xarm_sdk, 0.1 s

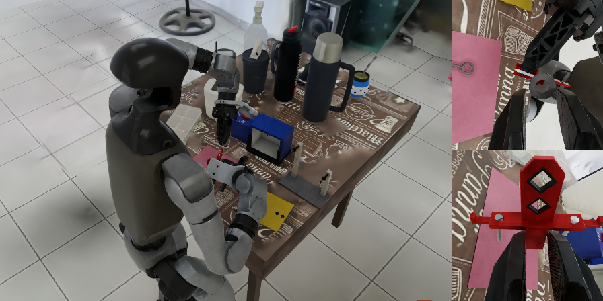R 193 7 78, 15 92 -37, 66 18 73, 14. L 221 31 134, -49 -49 -72, -66 -33 67, 21. Camera -240 -574 864, 43 56 -71, 79 -61 0
right.set_servo_cartesian([193.1, 7.2, 77.7, 116.8, -35.5, 154.6])
right.set_gripper_position(143)
left.set_servo_cartesian([220.7, 31.2, 134.0, 137.1, -9.2, -55.0])
left.set_gripper_position(222)

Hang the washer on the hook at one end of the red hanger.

right.set_servo_cartesian([193.0, 7.2, 77.6, 116.9, -35.5, 154.4])
right.set_gripper_position(0)
left.set_servo_cartesian([219.3, 30.2, 132.4, 136.5, -9.2, -54.6])
left.set_gripper_position(180)
